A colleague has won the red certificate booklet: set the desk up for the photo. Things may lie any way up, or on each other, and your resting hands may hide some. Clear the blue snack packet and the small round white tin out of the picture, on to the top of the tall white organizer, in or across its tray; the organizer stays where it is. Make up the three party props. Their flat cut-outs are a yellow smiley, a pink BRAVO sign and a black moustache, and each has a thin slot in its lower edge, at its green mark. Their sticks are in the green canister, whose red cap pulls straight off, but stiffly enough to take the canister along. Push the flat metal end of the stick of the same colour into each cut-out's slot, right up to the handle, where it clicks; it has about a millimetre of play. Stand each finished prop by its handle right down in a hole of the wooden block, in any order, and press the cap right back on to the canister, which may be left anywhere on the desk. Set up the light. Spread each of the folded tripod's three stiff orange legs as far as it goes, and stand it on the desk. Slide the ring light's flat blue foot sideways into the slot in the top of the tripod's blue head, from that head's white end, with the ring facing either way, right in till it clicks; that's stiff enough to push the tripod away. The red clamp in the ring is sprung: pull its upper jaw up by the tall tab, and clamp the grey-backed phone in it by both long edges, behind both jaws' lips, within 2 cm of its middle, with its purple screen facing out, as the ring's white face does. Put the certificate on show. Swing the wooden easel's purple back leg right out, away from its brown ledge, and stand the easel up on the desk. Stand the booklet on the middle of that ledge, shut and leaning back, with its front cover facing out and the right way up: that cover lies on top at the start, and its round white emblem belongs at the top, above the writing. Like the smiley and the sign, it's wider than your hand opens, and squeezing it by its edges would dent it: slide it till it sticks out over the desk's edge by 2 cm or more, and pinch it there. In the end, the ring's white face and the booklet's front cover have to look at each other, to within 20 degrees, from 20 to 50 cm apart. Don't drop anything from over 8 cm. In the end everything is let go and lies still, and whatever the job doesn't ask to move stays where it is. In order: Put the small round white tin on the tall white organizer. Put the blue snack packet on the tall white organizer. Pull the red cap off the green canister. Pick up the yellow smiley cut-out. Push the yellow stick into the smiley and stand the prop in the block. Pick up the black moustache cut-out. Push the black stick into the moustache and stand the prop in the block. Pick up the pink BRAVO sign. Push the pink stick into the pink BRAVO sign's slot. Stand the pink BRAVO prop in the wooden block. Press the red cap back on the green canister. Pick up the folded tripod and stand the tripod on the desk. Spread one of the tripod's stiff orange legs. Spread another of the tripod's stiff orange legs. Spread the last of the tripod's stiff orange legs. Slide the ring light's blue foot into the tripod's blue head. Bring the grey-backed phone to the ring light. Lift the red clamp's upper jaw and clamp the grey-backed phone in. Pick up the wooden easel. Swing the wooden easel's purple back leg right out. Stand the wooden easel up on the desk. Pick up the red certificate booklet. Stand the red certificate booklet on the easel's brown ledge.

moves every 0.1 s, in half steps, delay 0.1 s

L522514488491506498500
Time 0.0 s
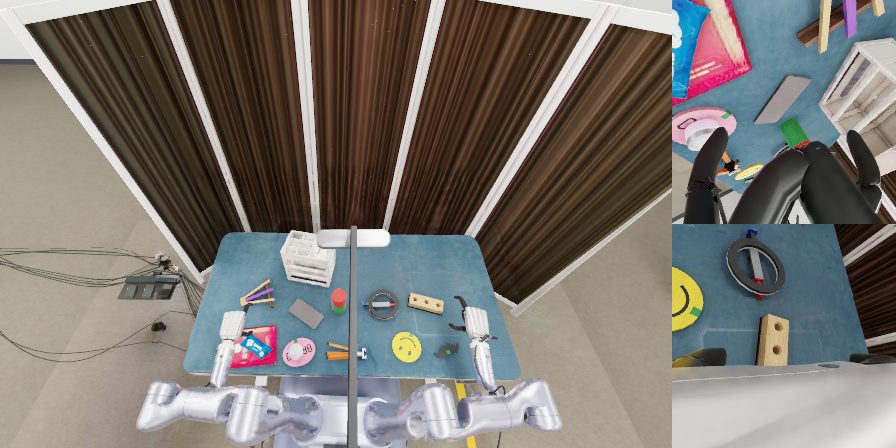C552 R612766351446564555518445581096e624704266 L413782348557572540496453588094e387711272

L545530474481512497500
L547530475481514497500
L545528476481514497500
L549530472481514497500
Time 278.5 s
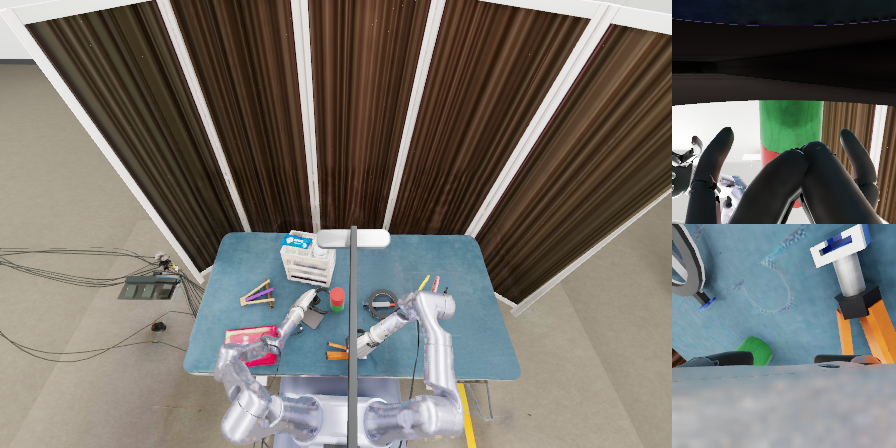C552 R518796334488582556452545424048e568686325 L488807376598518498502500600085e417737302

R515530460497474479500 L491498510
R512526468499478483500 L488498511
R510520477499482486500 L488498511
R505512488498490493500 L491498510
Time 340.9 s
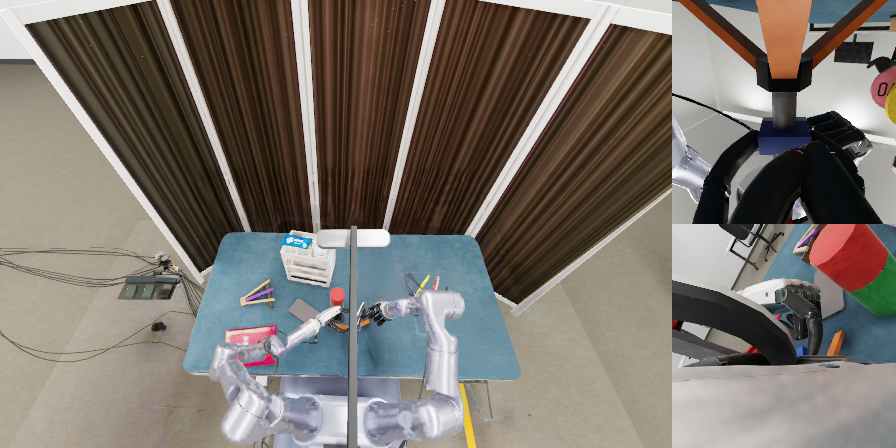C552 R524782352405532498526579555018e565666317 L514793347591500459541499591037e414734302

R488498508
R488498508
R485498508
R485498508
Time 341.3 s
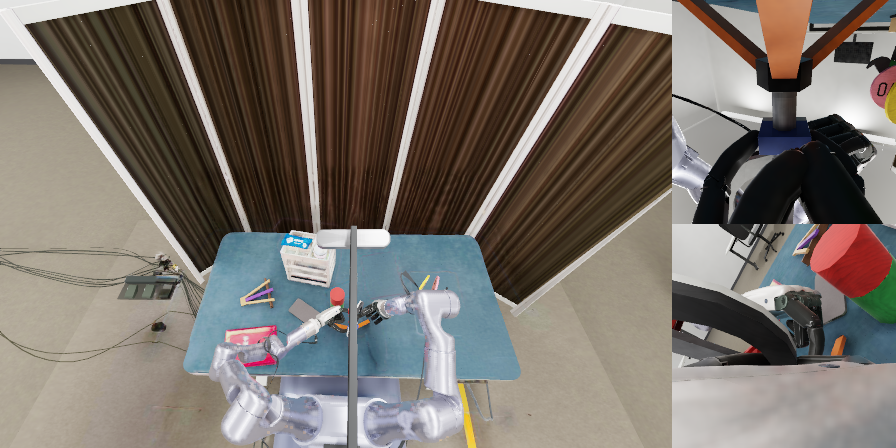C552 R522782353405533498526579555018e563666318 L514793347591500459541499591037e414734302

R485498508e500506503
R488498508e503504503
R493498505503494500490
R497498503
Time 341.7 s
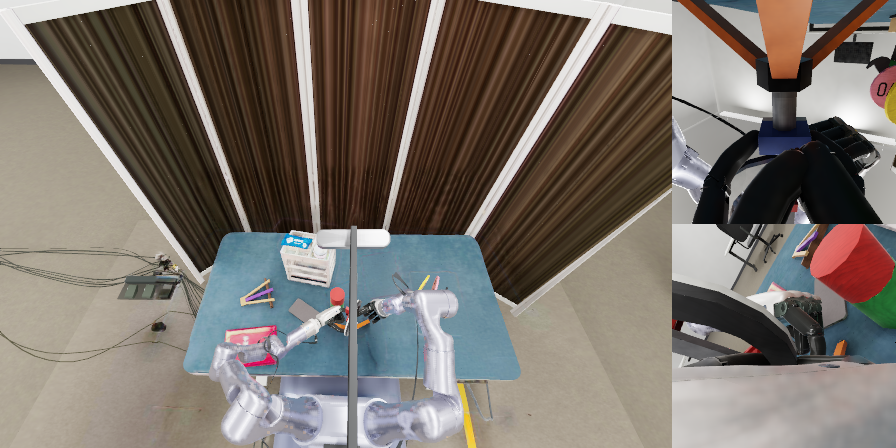C552 R520782354405533498526579555018e563667318 L514793347591500459541499591037e414734302

R497498503
R497498503
R497498503
R497498503
R497498503
R497498503
R497498503
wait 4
R495500503
R490500505
R490500505
R493500502 L501500493
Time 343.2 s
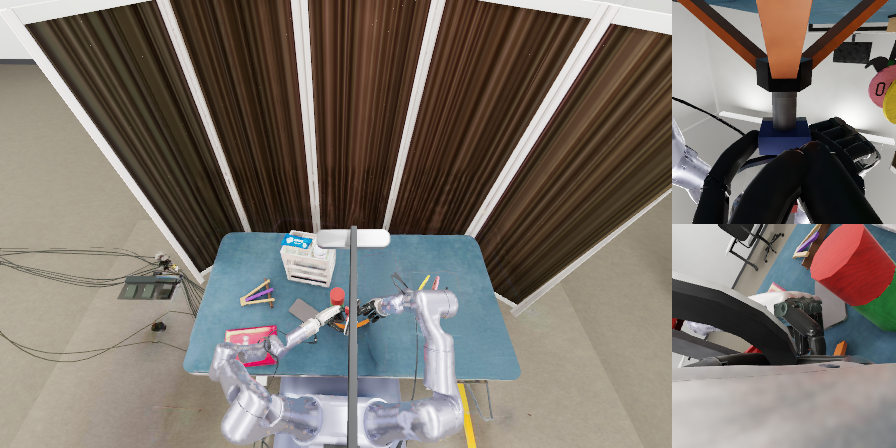C552 R519782355405532498526579555018e563667318 L513793348591500459541499591037e414734302

R494500500 L502500491
R496500499 L504502493
R496500499 L504502493
R496500499 L504500493
R496500499 L504500493
L504502493
L504502493
L504500493
L504500493
L504502493
L504502493
L504500493500502500532
L504500493500502500532
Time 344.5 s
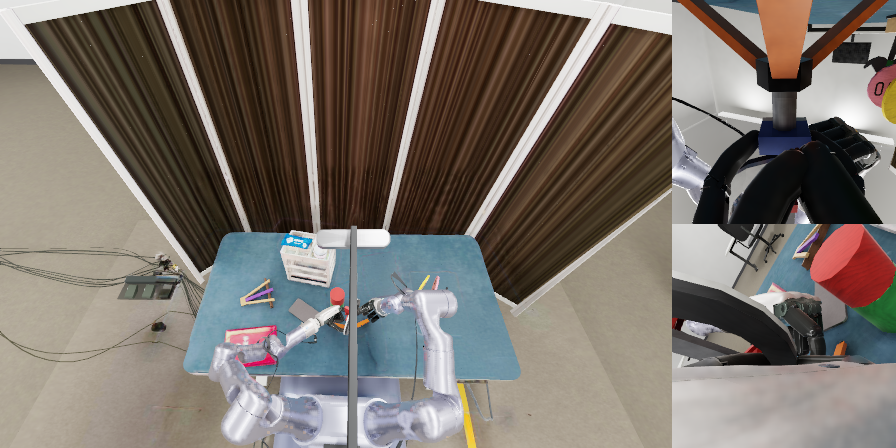C552 R519782355405532498526579555018e562667318 L513793348591500459541499591038e414734301

L504502493499502499521
R509508487 L504488504500498494505
R509508487 L503486505
R505506491 L503486505
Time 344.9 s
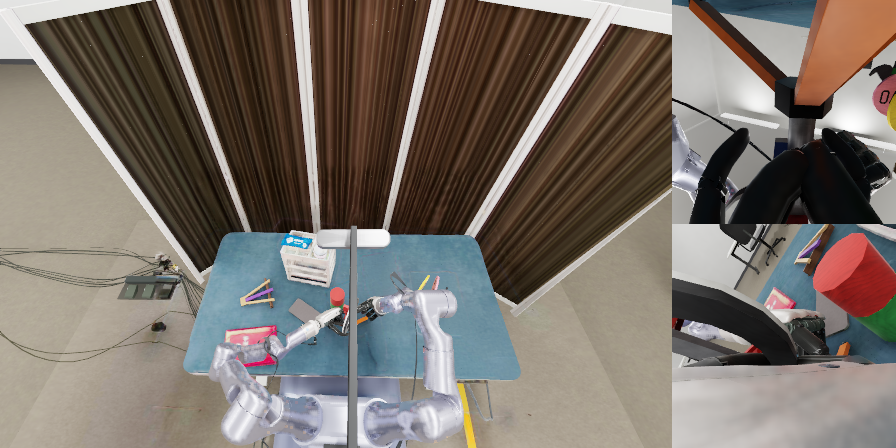C552 R517781356405531499525579556018e562667318 L513796346591502458542501591058e414734302

R505506491 L502486507
R505506491 L474486520
R504504493 L448486534
R504504493 L455488532
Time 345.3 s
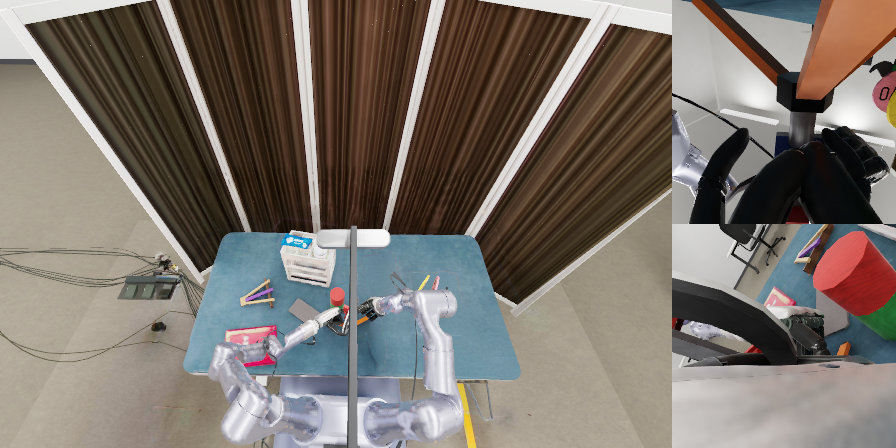C552 R518781356405531499525579556018e562667318 L510795347591500458542502591058e413733302

R504504493 L460468515504496498500
R505504494 L456446501501494493500
R505504494 L452450505500492492500
R507490493 L448456504500496494500
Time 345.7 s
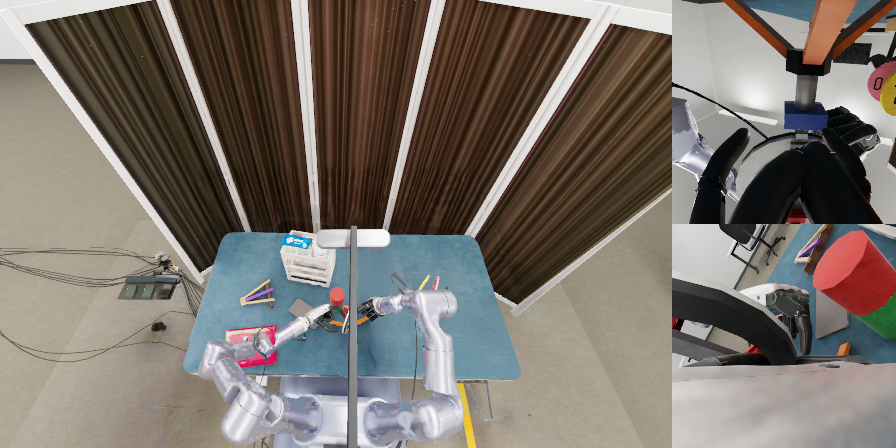C552 R518781356405531499525579556018e562667318 L501791348592500460540501592058e408727302

R507474493499502499490 L439458496501498499500
R507466493 L430456497
R505482494 L458468502
R507490490499508499490 L463468518504500498500
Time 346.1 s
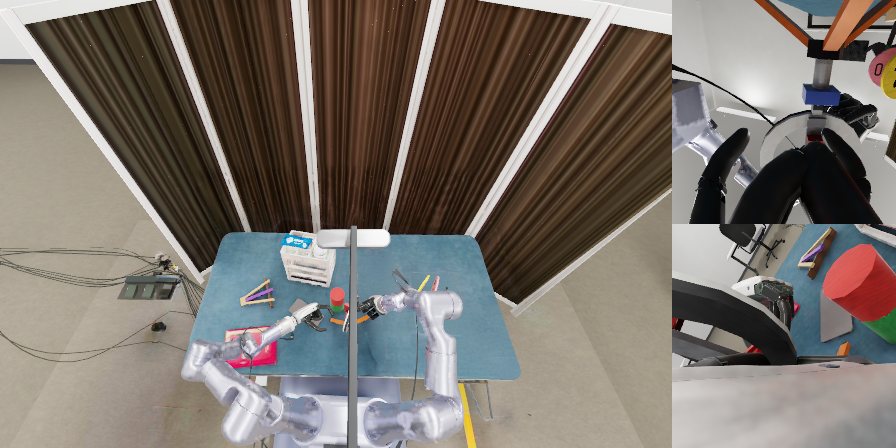C552 R518776356405531500526579556018e563663315 L490785347592500461539502592058e401719300

R509488484497514497490 L455458529504504498500
R512484484499516499490 L441452541507504501500
R509490490499512499490 L463464529507502501500
R512490484499520499490 L489478512
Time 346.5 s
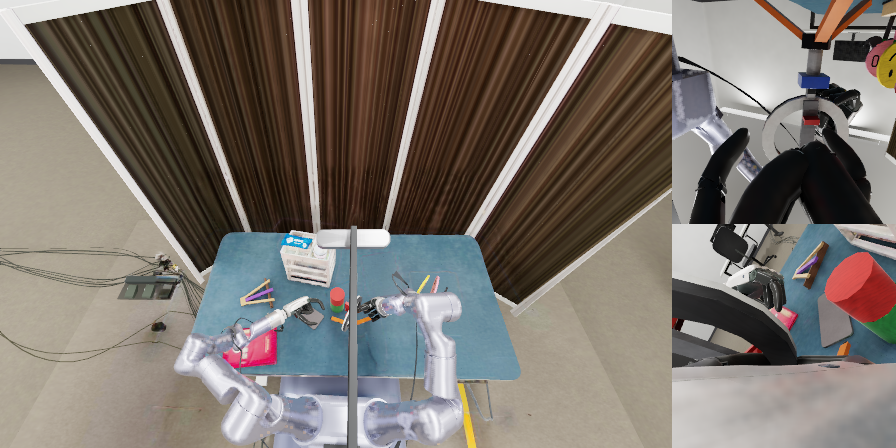C552 R519773354405531509531579553018e559658312 L480780352591501459541501591058e400712302

R516484479499532499490 L503484503
R519484476500534497490 L503486503
R516482482500534497490 L503486503
R518488483499534499490 L503486503
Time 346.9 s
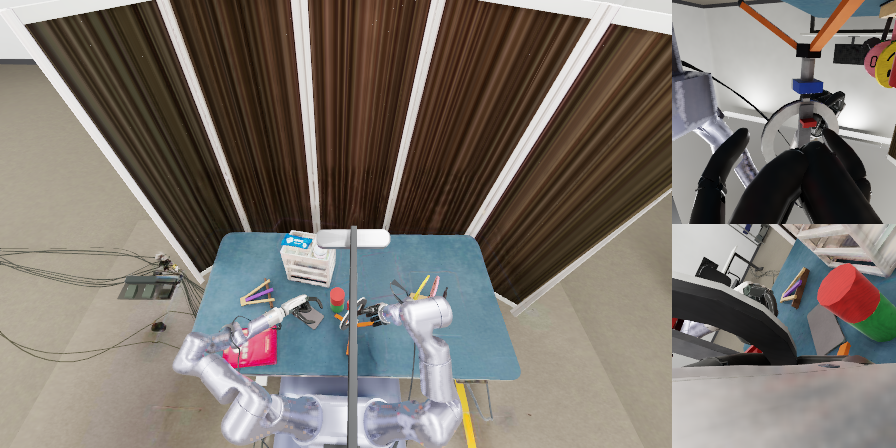C552 R522769351410531531543579544018e551653306 L479779352591503459541501591058e399711302

R519492485499534499490 L504486504
R519496488500536497490 L504486504
R516498491500536497490 L504486504
R517504493497534497490 L503486503
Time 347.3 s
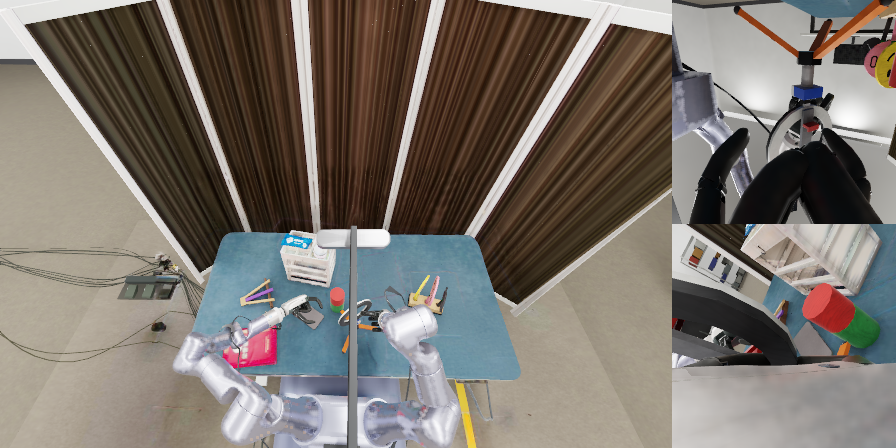C552 R525767350422531554553579531018e541650299 L479779352591503459541501591058e399711302

R520508496497536497490 L503486503
R521512497497536497490 L503486503
R518516500497532497490 L503486503
R519522503498534496490 L503486503
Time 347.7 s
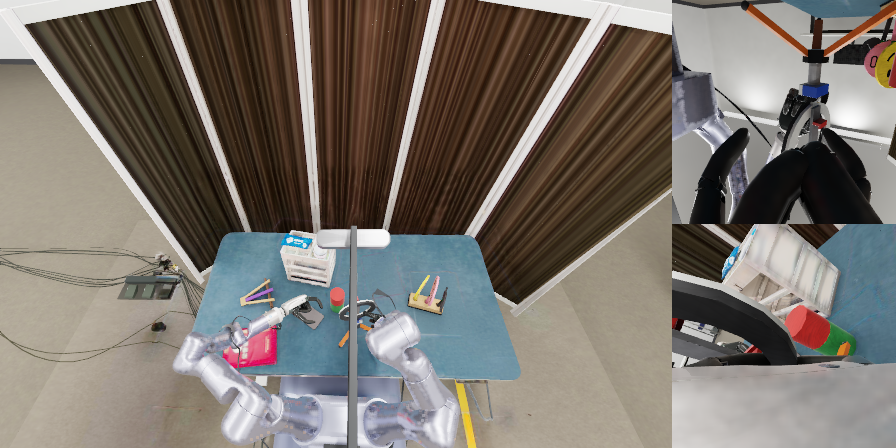C552 R528768350440531574559580515018e532652295 L479779352591503459541500591058e399711302

R520526505500534497490 L503490503
R517528505497532497490 L503492503
R519530506497534497490 L501494501
R514532502497520497490 L500496503
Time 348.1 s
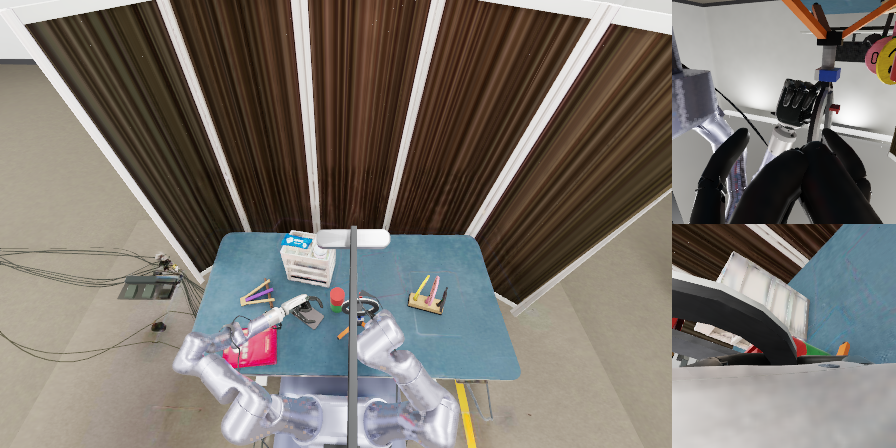C552 R531773352461531587560580499018e525657295 L480778352591502459541500591058e399711302

R510532495497506497490 L500496503
R508526497 L500496503
R507520498
R507516498500502497490
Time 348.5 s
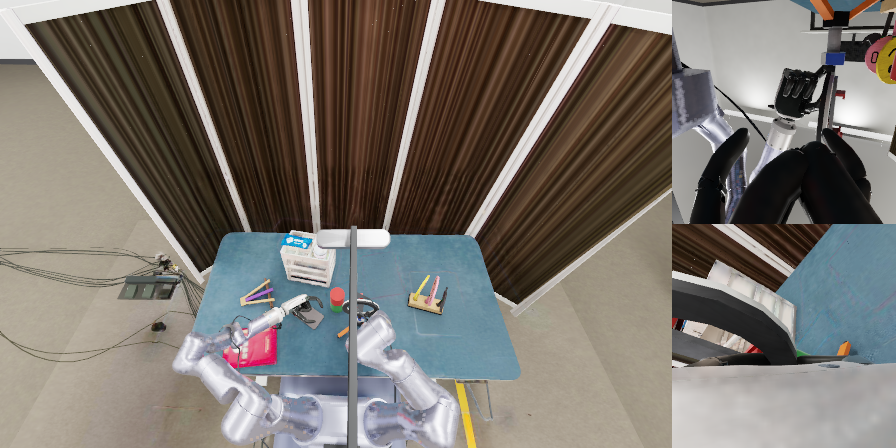C552 R532778353467531589560580495018e522662298 L480778353591502459541500591058e399711302

R507516498
R504516498e501510511
R505516497
R503516494497494497490
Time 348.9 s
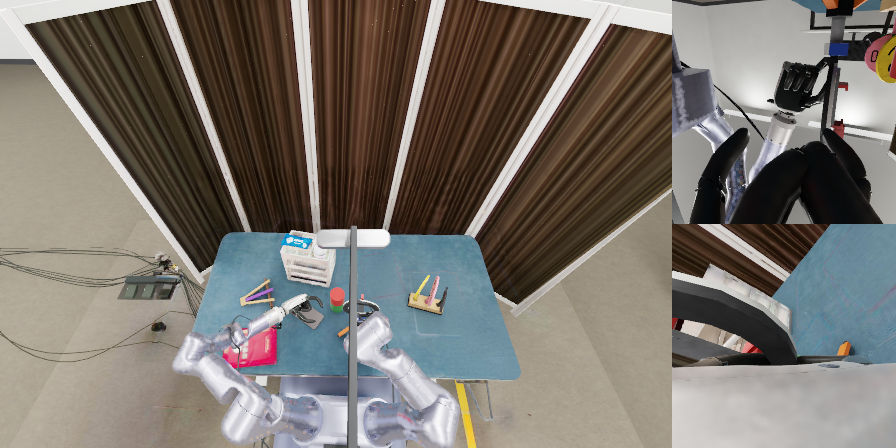C552 R532781353469531590560580494018e521664299 L480778353591501459541499591058e399711302

R505508497497500497522
R506502500499500499522
R507502498499500499512
R510504495
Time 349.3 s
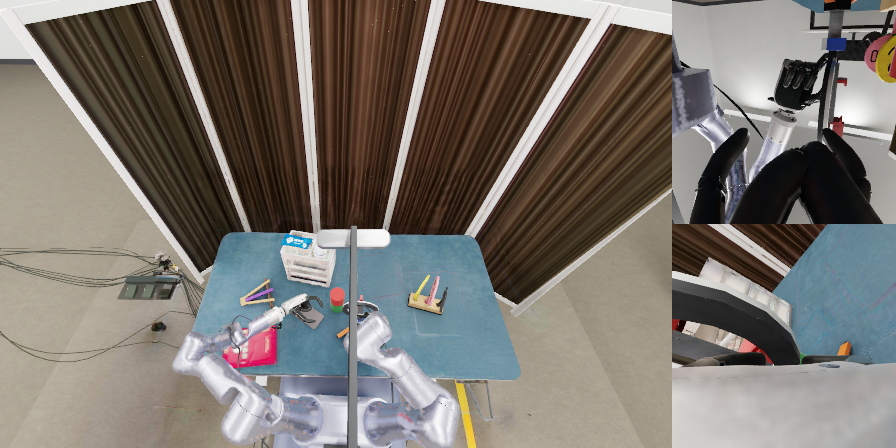C552 R532782353467531589560580494028e521665300 L480777353591501459541499591058e399711302

R510504492
R508504494
R508504494
R508504494
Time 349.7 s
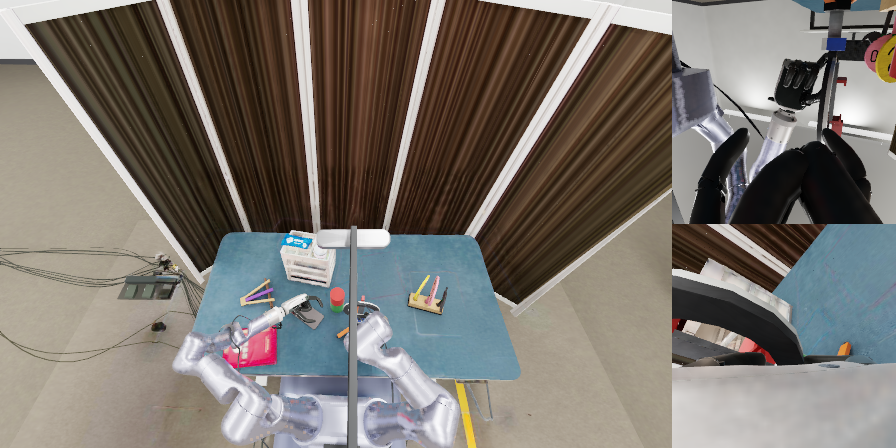C552 R532782353468531589560580494029e521665300 L480777353591501459541499591058e399711302

R508504494
R508504494
R507502495
R505500497
R504500498
hold
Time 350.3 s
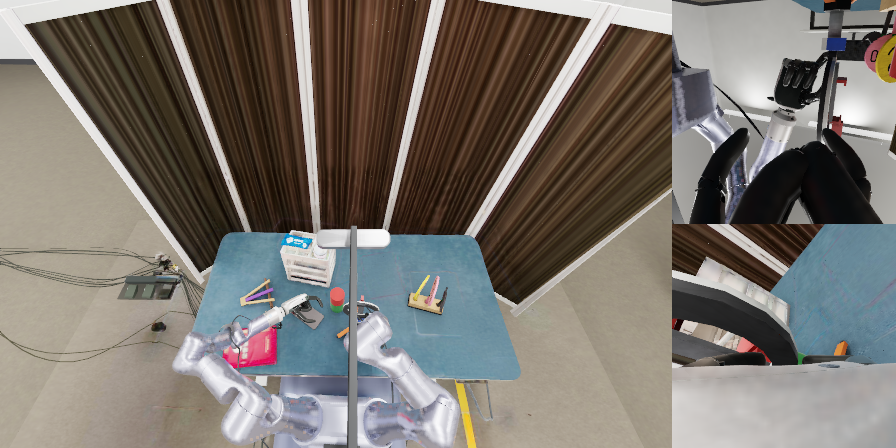C552 R532782353468532589560579494029e521665299 L480777353591501459541499591058e399711302

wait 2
R510494480 L492522509508504512508
R518486459 L482542517514506526508
R516482452 L481552518516508530510
R512480457 L481552518516508530508
R507488477 L483552519516508530510
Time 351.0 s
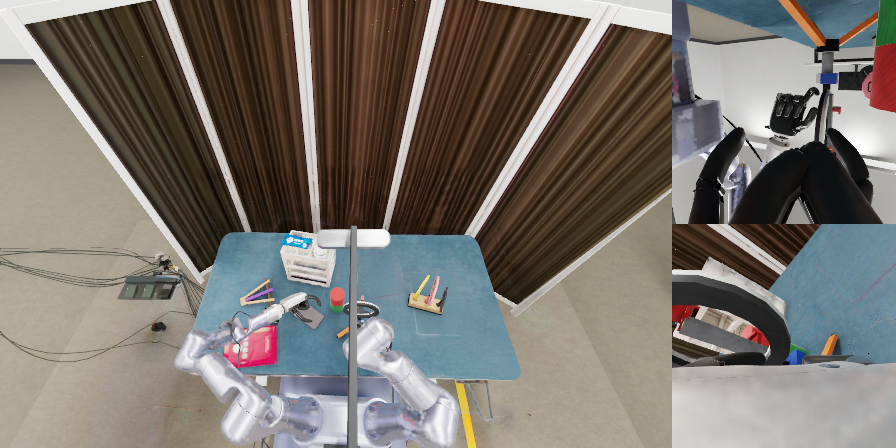C552 R536780344468533589561579493029e520662296 L476785357587522456545497589066e401710304

R500494497 L484552518516508530508
R497496503 L484550518516508530511
L484550518514508529509
L485548516513506528510
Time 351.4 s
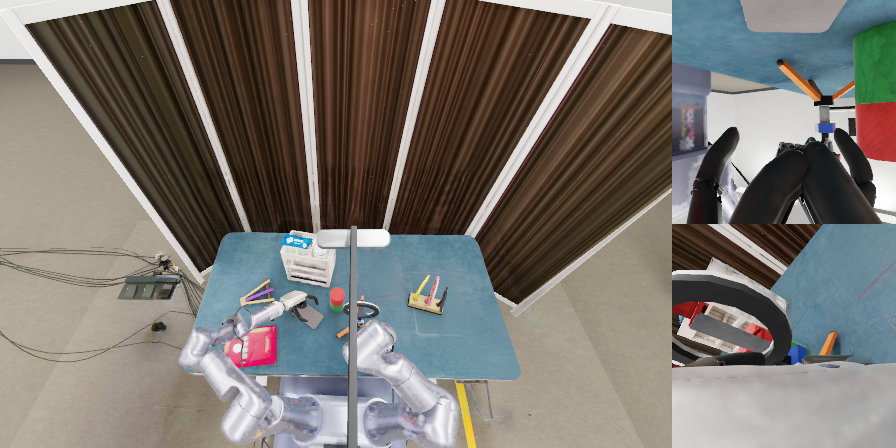C552 R537779342468532589561579493029e520661294 L471796361577546456551497586077e402711305

L488542513511506523508
L492532509509504516505
L497518503505502510500
L497516500502502507508
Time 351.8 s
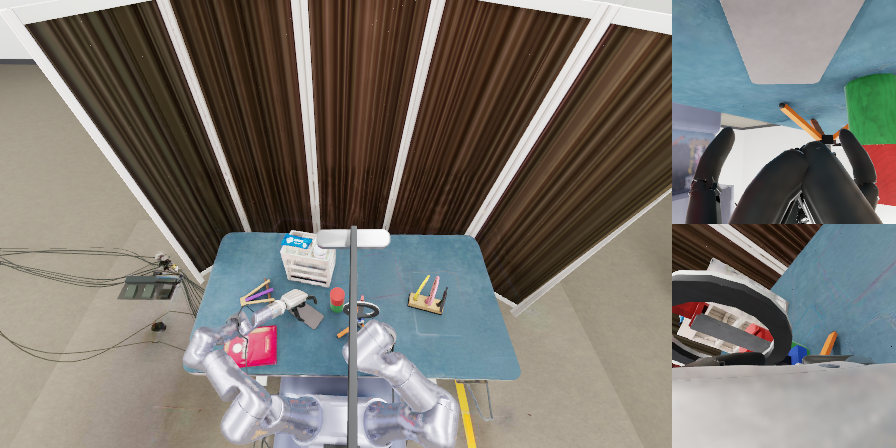C552 R537779342468532589561579493029e520661294 L468803365567562458554498584083e404713306

L496518502503502508508
L497520503505502510505
L499516501503502508500
L499516499502502507500
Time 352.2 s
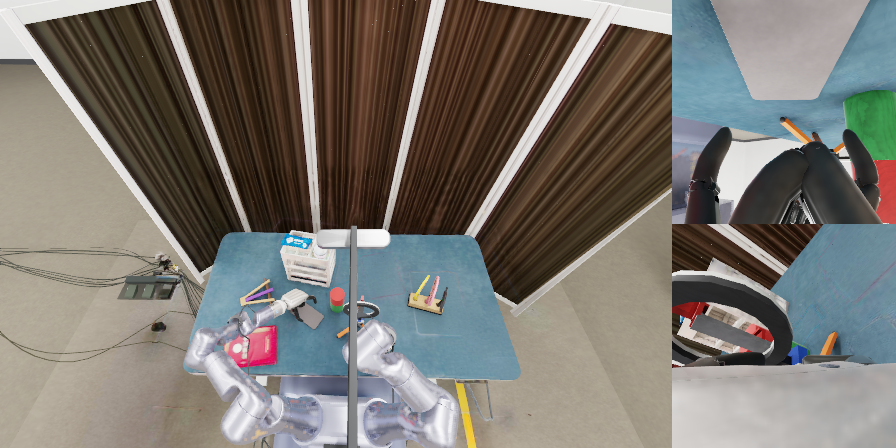C552 R537779342468532589561579493029e520661294 L467806366562567460556499583088e404714306

L497514500503502505500
L497514500503502505500
L497512500
L500508497
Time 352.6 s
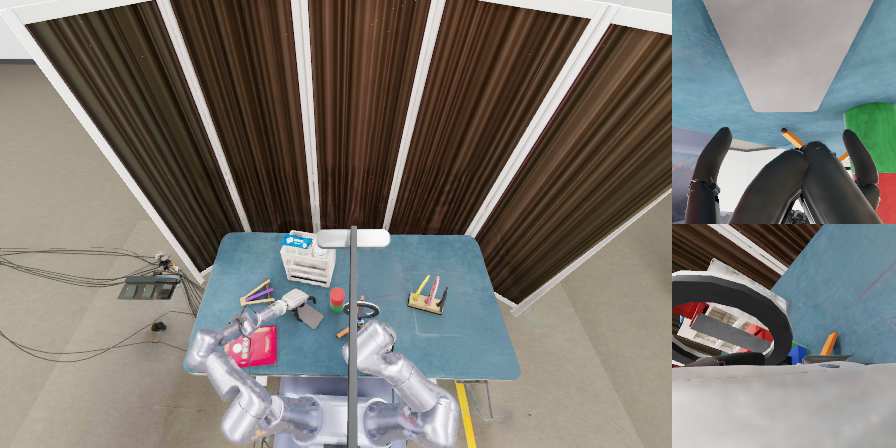C552 R537779342468532589561579493029e520661294 L466808367559571461557499582088e404716306

L501506496
L504504496
L504504496
L501504496
L501504496
L501504496
L503504494
L503504494
L503502497
L503502497
L503502497
L503502497
L510518492
L515530489
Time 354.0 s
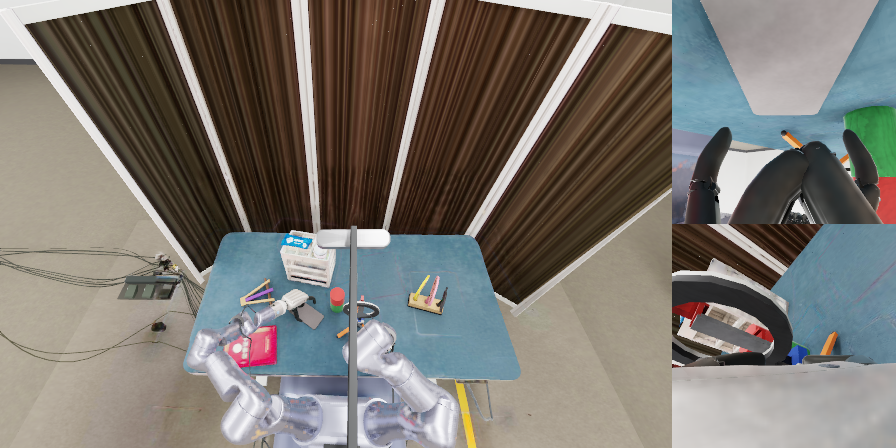C552 R537779342468532589561579493029e520661294 L466809367558571461557499582088e405717306

L514528491
L510522492
L507520495
L507518495
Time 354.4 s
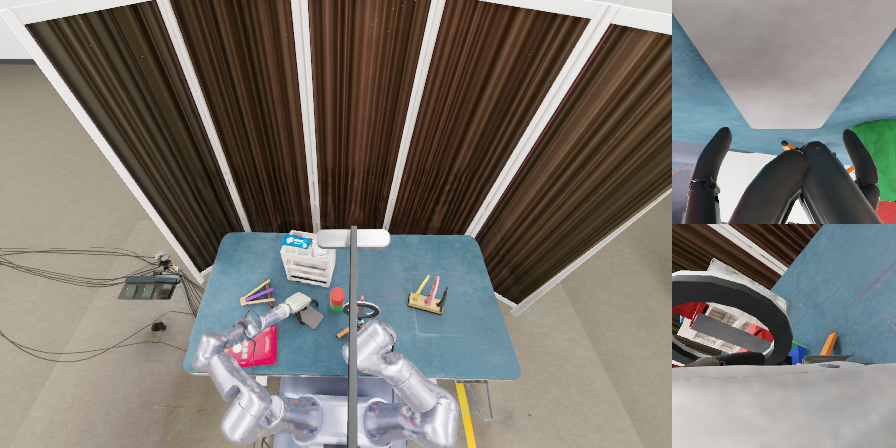C552 R537779342468532589561579493029e520661294 L469814365558571460557500582088e407721305

L504514496
L504512496
L500512497
L500514497
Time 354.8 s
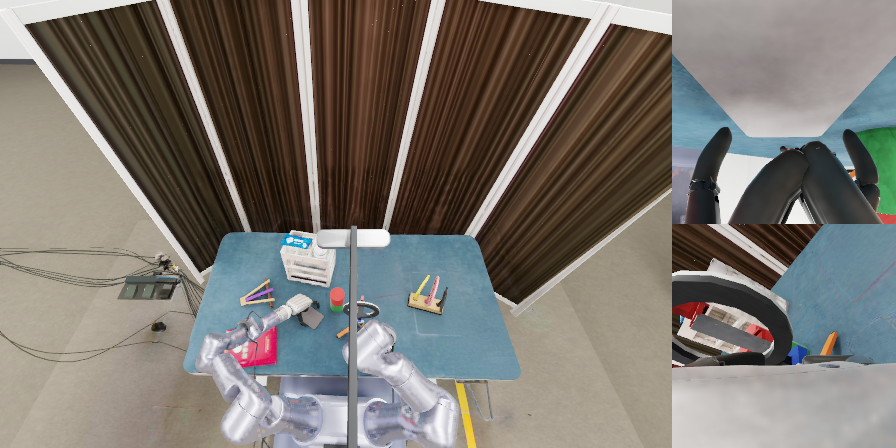C552 R537779342468532589561579493029e520661294 L470817365558571460557499582088e408723305

L500516497
L500510497500500500460
L501504499500500500460
L497500497499500501460
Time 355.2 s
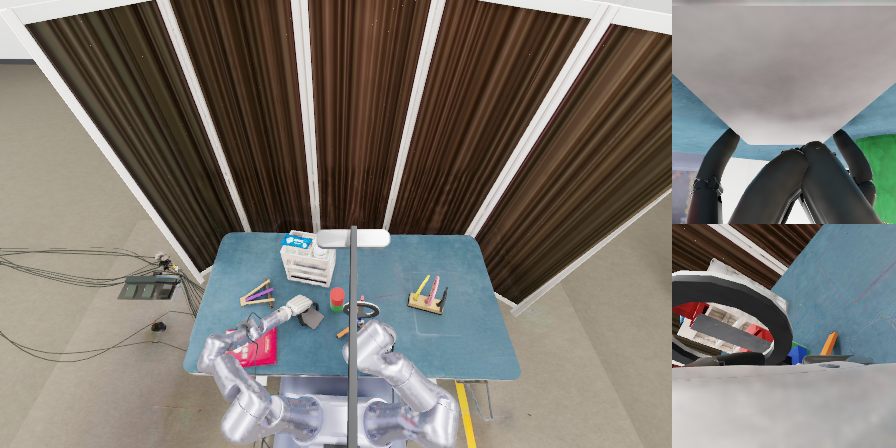C552 R537779342468532589561579493029e520661294 L470818364559571461557499582075e409725305

L497500497499500501460
L497500497500500500460
hold
hold
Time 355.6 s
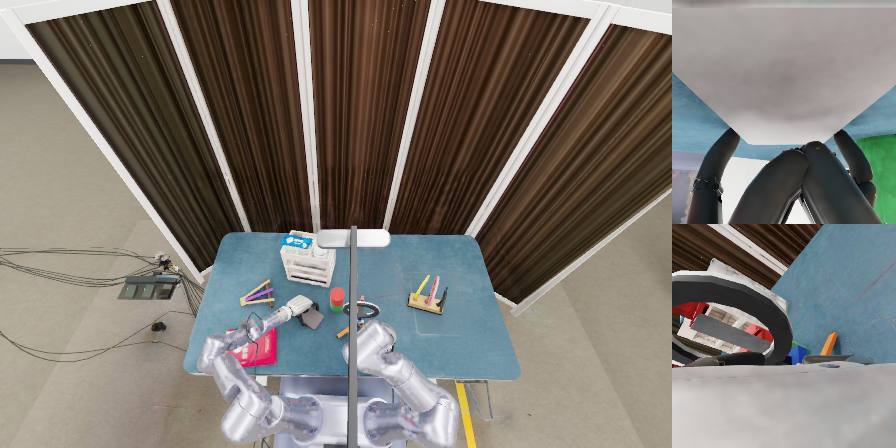C552 R537779342468532589561579493029e520661294 L470818364558571460557500582075e408724305

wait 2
L499488501
L499474501
L499450504
L496436504
L496426504
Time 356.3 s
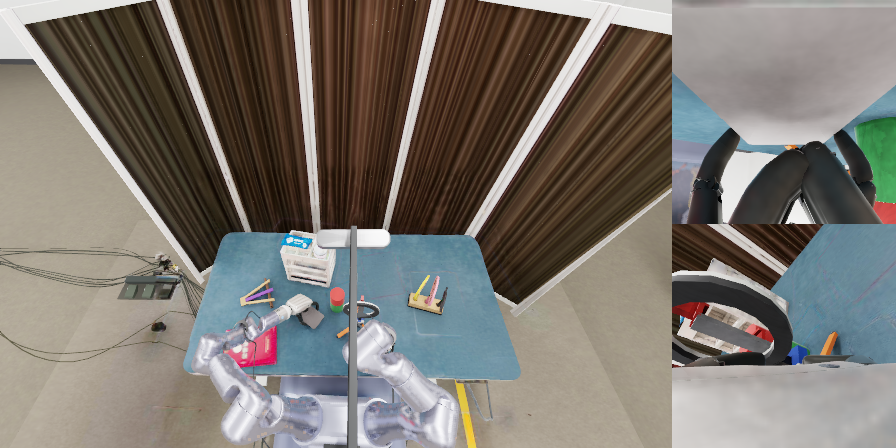C552 R537779342468532589561579493029e520661294 L470812363558571460557500582075e405720304

L496424504
L496452504
L495484503
L496500502
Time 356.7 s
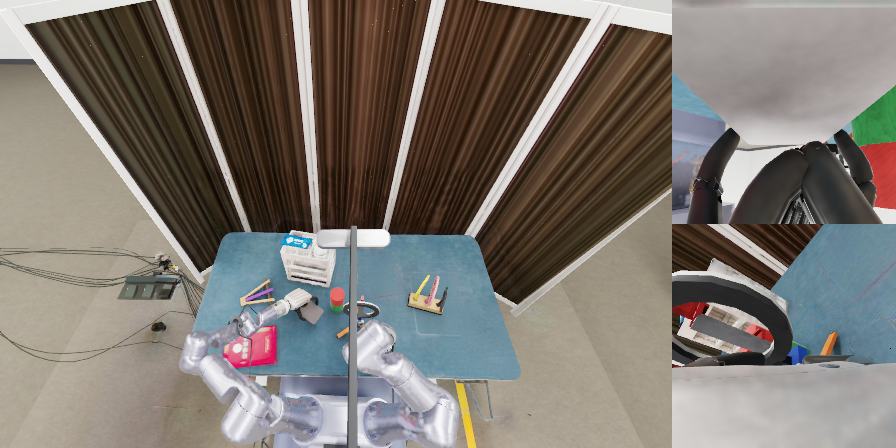C552 R537779342468532589561579493029e520661294 L470801364558571460557499582075e400712303

hold
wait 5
R480494498500484497505 L501496501490490493490
R461486495500468494505 L503492503478480488490
R456482492500462492505 L502492504475478486490
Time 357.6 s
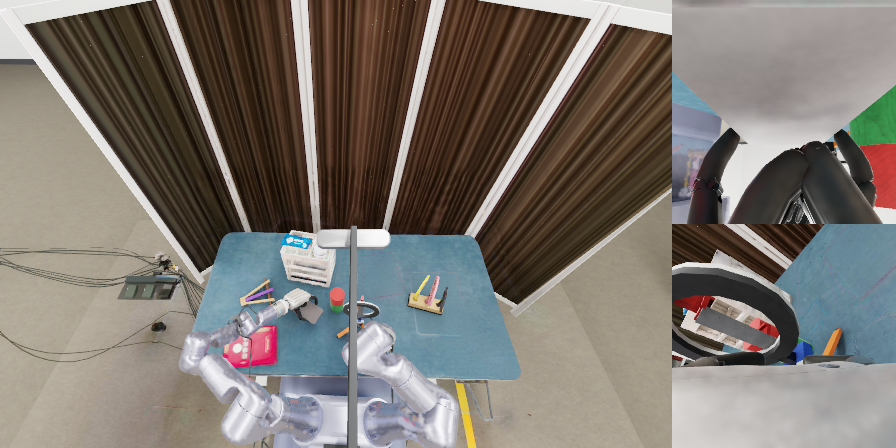C552 R534778342461532586562578498030e519660293 L470801364563567460552502585075e400712303

R459482492500462492505 L506490505477478484490
R457482494500462492506 L502494504477478487490
R459480492500462492505 L503494503474478487490
R457480494498460493506 L504494501474478487490
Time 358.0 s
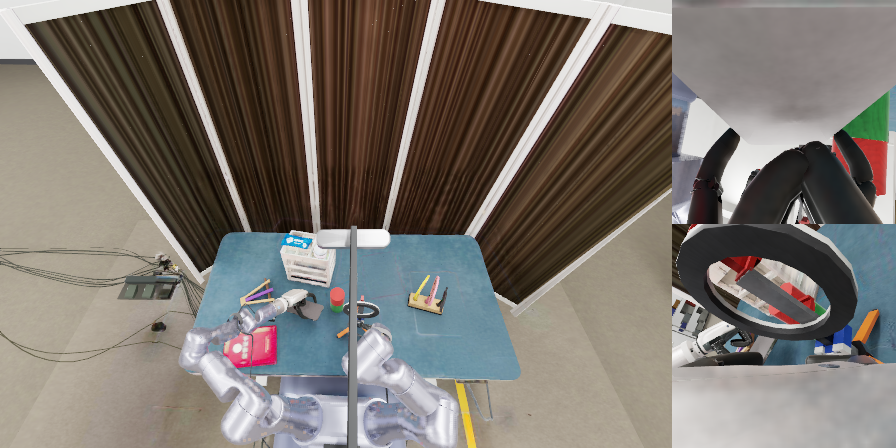C552 R525774341441536572565574516034e519657288 L471799365577551461538514592075e401709305

R456482492498460493505 L503494500474480487490
R460484491501462493506 L504494498474478487490
R461484489501462493505 L503494503477480490490e509482514
R463484488500462492506 L506492500472478486490
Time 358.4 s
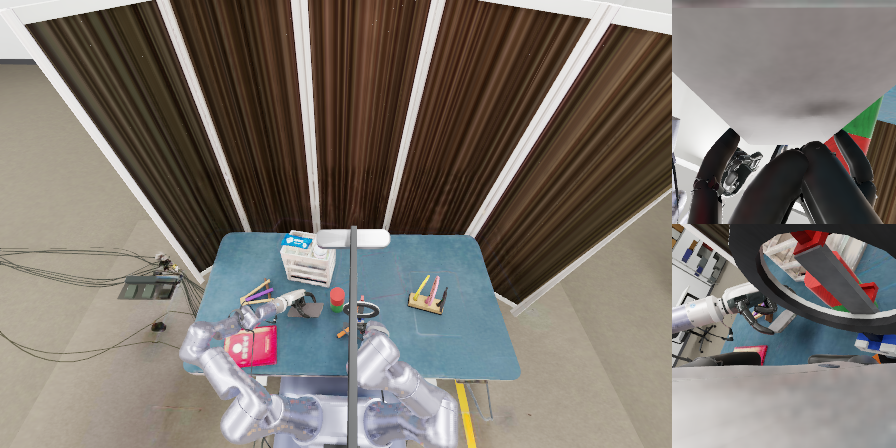C552 R517770339425540553562571534037e521654285 L471797365587535466524529593075e403705308

R465484488500462492505 L504494498474480490490
R467486486500462492506 L503494500475480491490
R468486485501462493505 L505492497472480489490
R471486485501462493506 L505494494474482490490
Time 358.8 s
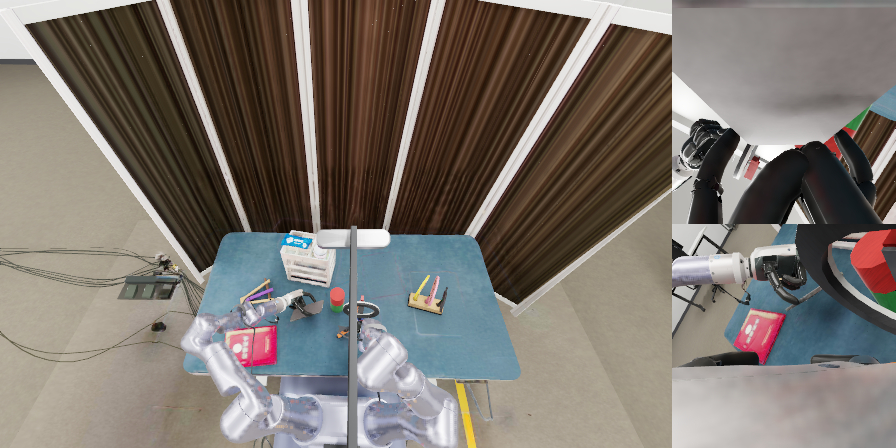C552 R510767336416545530554568550041e525650284 L473796365596519477512547588075e407700312

R472486483500462492505 L504492498477482493490e530470524
R474488484501462490506 L507492498474480493490
R477488484502462491505 L508494494474482493490
R478488483501462493506 L511492494474482493490
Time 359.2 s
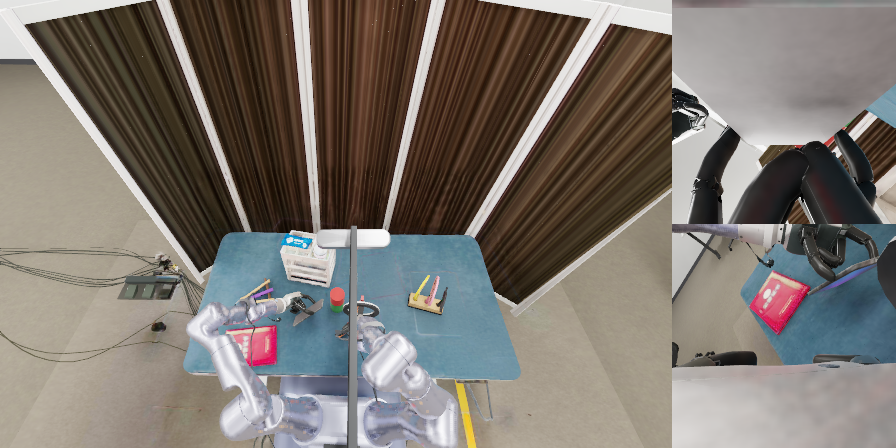C552 R504765332414551506542564564045e529648284 L474794365599508491502563578075e414693318

R479490484500464492505 L510490492474482493490
R482490484501464490506 L510490492474482493490
R484490485502464491505 L510490492474482493490
R486490485502462491506 L511490491474482493490
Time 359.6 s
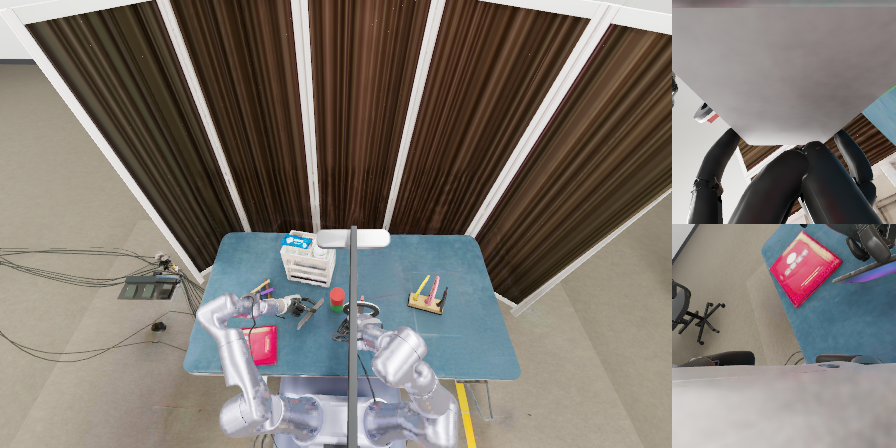C552 R500763328419556482527561574049e533646286 L475792364600501508494578563075e423688323

R486492485502462491505 L514490491474482493490
R488492486502464491506 L515490489474482493490
R489492485502464491505 L515490489473480494490
R494492486502464491506 L512488489473480494490
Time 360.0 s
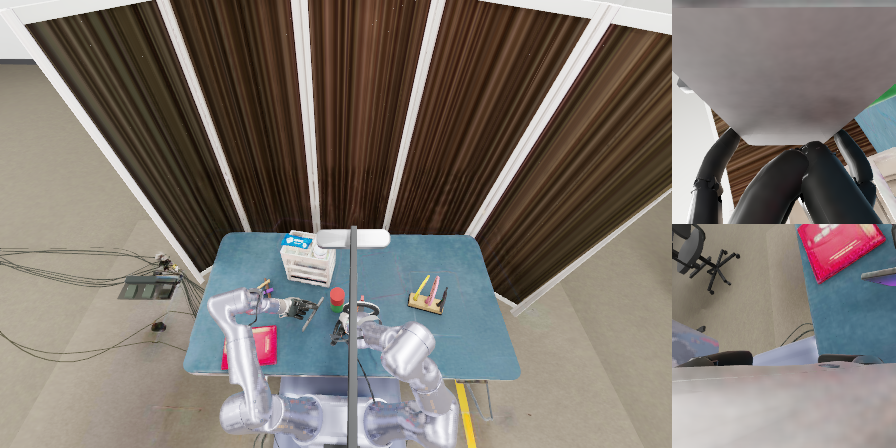C552 R497761324432562462509559580052e538645288 L477789364597498526490589545075e432683325

R494492486502464491506 L514488488474480493490
R494494489502464491506 L515488489474480493490
R495494490502464491505 L515486489473480494490
R498494490502466491506 L515484492474480496490
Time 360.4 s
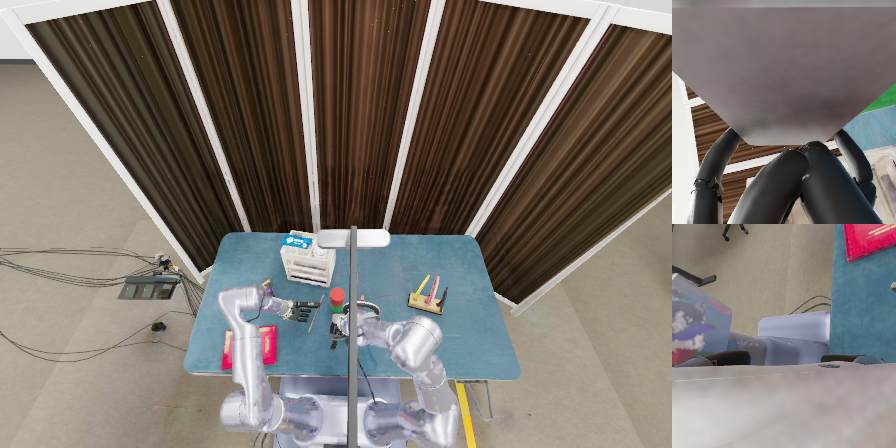C552 R496760321449567446490558581056e542645291 L480786363590499543489596524075e439680326

R498494490502464491506 L515484492476478494490
R498494493502464491506 L515484492474478493490
R500496494504466493505 L514482494474478493490
R503496494504466493506 L514480496477478496490
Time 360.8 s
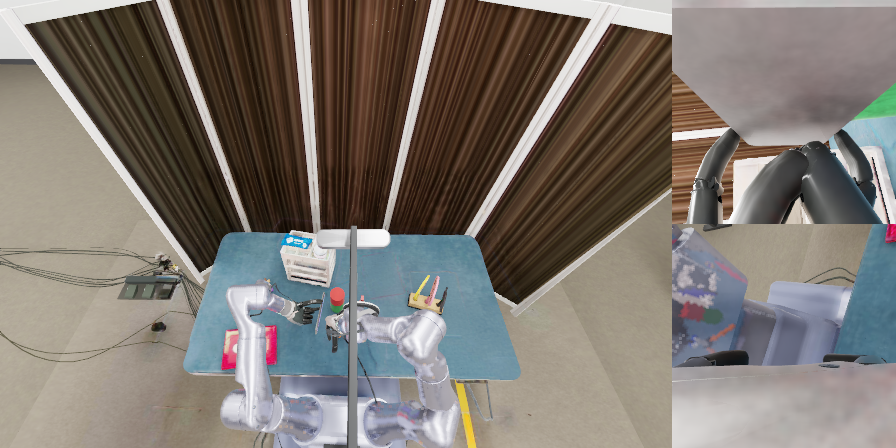C552 R496759319471571436471557577060e545646295 L482782363580505559492600503075e445677326

R504496496504464493506 L515480498477476496490
R501496499504466493506 L513480498478478494490
R501498499504472493505 L511482499483482495490
R501498499503478494500 L507486501486486498490
